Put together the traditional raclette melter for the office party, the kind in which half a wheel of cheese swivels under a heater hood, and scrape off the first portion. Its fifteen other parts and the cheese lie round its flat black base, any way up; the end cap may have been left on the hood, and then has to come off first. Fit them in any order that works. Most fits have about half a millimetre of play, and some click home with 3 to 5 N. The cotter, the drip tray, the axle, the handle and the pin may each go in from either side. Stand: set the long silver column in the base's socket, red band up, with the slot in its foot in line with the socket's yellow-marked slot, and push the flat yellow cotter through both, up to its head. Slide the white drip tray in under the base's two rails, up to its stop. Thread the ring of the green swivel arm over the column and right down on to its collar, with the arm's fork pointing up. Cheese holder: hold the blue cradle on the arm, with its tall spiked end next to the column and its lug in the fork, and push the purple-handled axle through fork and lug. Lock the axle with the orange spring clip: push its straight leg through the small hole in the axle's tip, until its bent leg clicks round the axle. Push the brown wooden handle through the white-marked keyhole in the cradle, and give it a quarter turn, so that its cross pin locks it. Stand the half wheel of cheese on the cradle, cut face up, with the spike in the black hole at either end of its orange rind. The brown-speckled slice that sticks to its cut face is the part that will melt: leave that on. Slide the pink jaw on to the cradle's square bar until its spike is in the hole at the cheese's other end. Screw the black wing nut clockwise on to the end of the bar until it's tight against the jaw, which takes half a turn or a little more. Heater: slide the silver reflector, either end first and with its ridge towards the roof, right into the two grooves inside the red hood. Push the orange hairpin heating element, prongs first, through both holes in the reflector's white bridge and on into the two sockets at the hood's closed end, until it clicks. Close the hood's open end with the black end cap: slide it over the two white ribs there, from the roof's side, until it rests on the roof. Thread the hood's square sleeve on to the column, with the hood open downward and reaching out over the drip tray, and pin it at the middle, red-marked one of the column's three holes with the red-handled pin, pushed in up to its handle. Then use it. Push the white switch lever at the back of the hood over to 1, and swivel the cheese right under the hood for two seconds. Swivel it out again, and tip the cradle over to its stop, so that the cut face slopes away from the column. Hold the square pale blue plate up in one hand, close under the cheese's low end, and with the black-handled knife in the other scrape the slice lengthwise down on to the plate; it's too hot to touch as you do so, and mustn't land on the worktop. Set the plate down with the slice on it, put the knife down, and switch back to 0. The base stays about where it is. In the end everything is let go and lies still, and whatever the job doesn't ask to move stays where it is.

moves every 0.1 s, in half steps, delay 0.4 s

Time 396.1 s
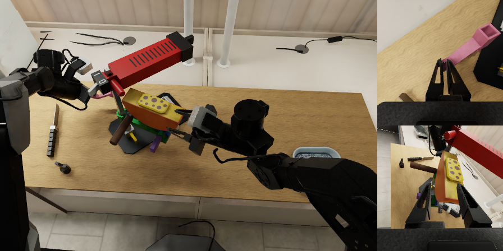C559 R490627334412516544537466587040 L421665385528582550583505445006

R470504494529502490500 L492472440479482489495
R471504492520500495500 L493478454483488491495
R471506492520500495500 L495474458485486491495
R470508494529502490500 L498472444479478489495
R473508492520500493500 L499478458485486493495
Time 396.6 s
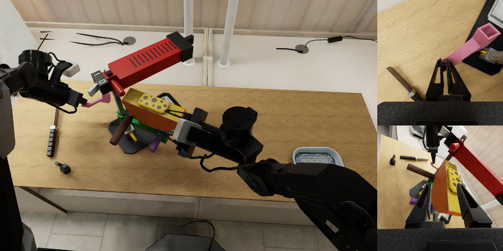C559 R485625333413512548535446576040 L419661373530587539589489455006

R473514490520500493500 L501472462489486493495
R471514490529502490500 L504472448481478487495
R463520483531502488500 L511466435475474488495
R461522481533504488500 L516460441479474489495
R460520479533504488500 L520462444479474489495
